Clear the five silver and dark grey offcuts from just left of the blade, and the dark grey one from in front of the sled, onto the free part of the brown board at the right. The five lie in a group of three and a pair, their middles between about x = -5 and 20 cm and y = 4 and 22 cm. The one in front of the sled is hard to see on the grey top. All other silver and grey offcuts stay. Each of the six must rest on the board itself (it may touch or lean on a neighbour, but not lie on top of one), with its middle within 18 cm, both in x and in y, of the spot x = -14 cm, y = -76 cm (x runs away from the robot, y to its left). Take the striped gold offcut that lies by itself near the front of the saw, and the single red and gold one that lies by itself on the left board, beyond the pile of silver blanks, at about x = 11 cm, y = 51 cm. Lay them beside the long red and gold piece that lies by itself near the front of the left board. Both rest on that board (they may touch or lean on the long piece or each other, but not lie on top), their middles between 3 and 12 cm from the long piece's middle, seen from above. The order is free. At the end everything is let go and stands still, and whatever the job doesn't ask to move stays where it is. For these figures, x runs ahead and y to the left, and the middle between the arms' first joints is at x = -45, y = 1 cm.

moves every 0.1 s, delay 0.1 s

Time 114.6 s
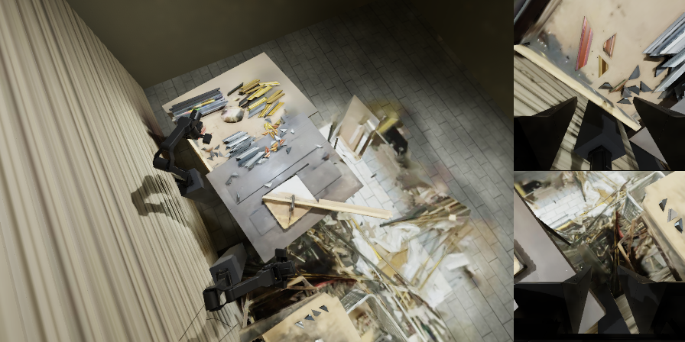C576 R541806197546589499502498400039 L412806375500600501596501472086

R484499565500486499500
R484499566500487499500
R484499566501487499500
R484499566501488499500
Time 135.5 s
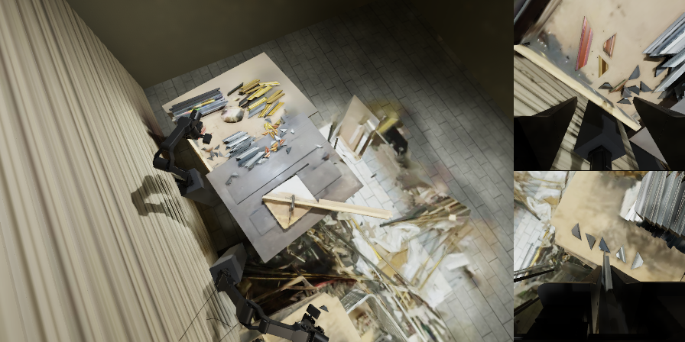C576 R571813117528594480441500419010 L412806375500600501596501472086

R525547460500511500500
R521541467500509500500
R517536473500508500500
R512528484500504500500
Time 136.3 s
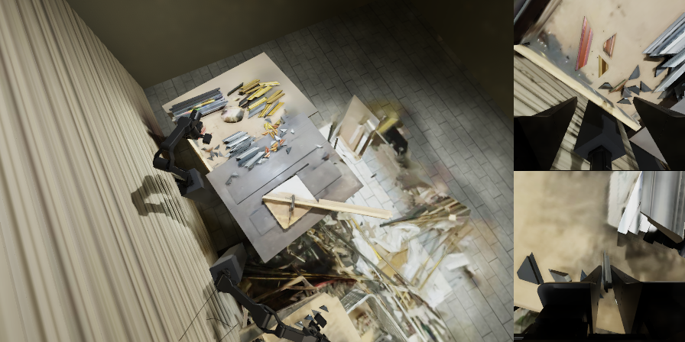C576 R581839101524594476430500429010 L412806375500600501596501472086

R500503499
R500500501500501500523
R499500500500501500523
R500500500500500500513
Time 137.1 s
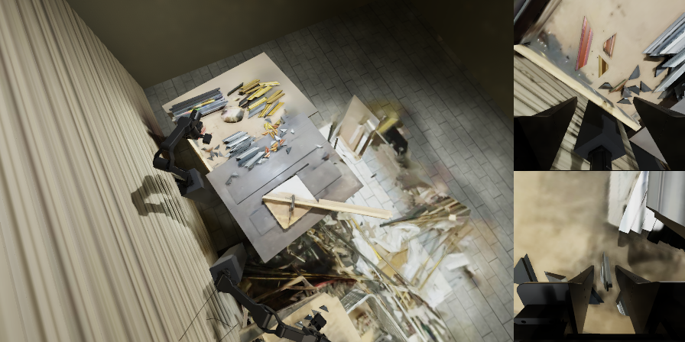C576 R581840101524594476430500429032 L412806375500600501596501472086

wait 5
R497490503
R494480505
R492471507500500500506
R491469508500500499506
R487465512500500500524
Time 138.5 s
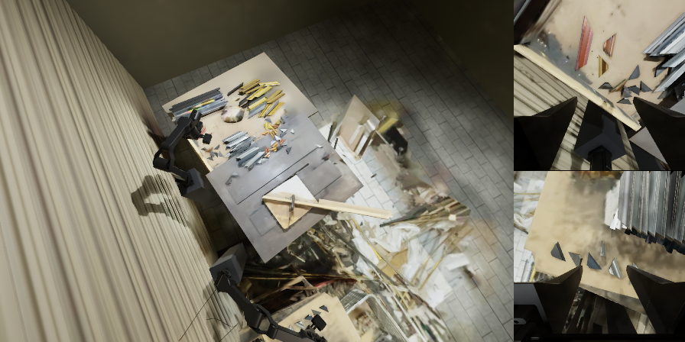C576 R572814109525594476430500428080 L412806375500600501596501472086

R490477508500501500506
R495490504500500501505
R498497502
hold
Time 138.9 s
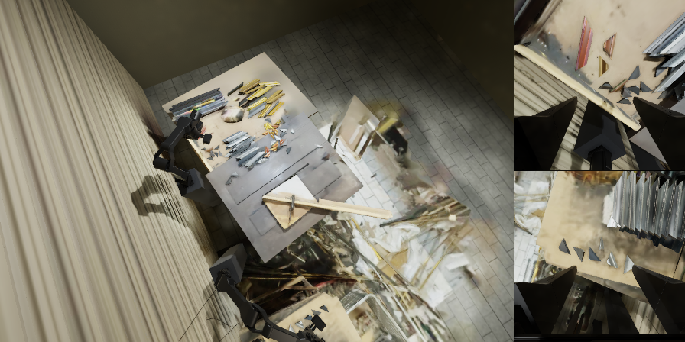C576 R570808111524594476430500429086 L412806375500600501596501472086

hold
hold
hold
hold
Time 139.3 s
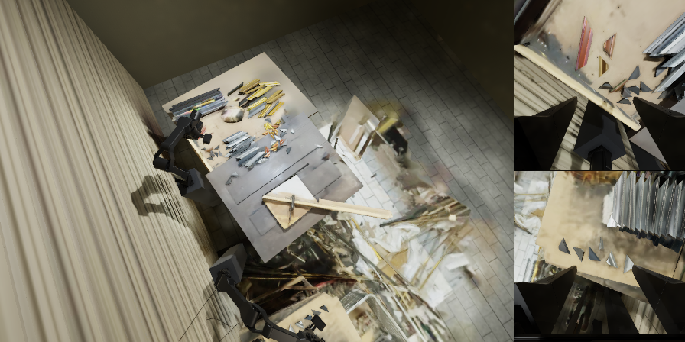C576 R570808111524594476430500429086 L412806375500600501596501472086

hold
hold
hold
hold
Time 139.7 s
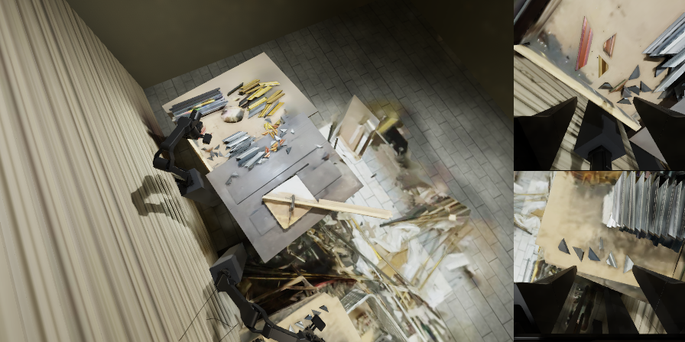C576 R570808111524594476430500429086 L412806375500600501596501472086

hold
hold
hold
hold
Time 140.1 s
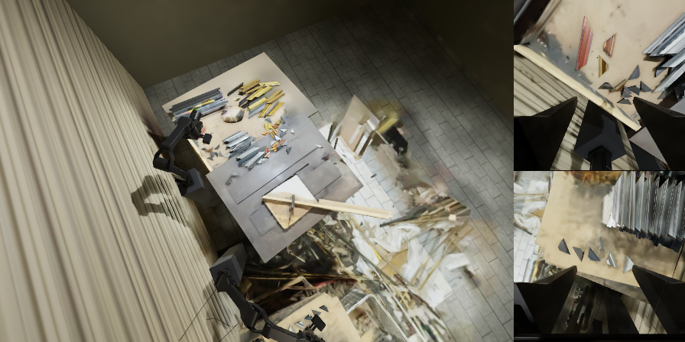C576 R570808111524594476430500429086 L412806375500600501596501472086

done
